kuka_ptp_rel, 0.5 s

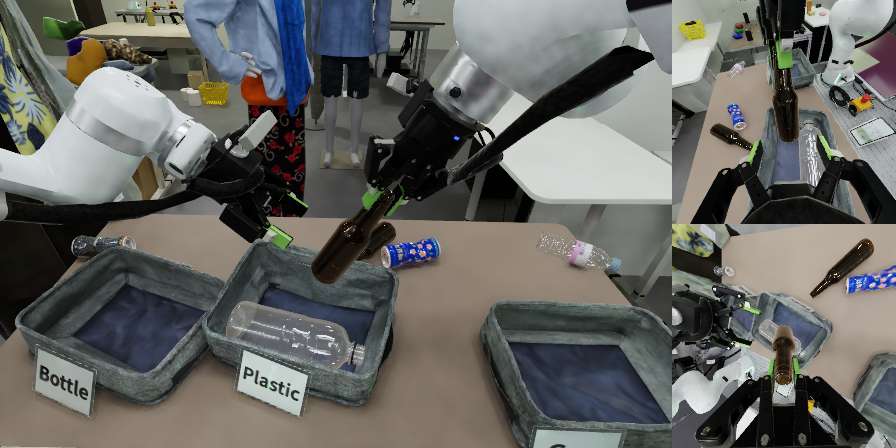R joints 22 -17 10 -125 31 123 7, 426 -62 289, 8 47 -88, 23 -86 -45, 31. L joints -7 -4 -9 -125 -63 112 117, 447 58 227, -17 -82 -54, -98 19 1, 87. Camera -46 7 580, 82 -1 -57, 0 -100 2

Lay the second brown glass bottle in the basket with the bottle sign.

R: PTP_REL {A1 0.33, A2 0.94, A3 0.35, A4 0.56, A5 0.47, A6 0.77, A7 0.18}
R: GRIP(0.3)
L: PTP_REL {A1 0.32, A2 -0.13, A3 0.64, A4 -0.16, A5 -2.65, A6 -1.11, A7 1.69}
L: GRIP(88.0)
